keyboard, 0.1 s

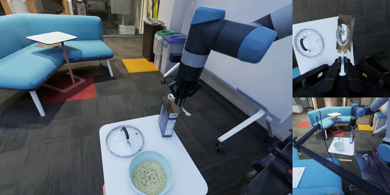R 163 311 429, -1 100 3, 97 0 23, 7. Camera 543, 6 59 81, 99 -11 0

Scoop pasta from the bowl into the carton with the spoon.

> x7
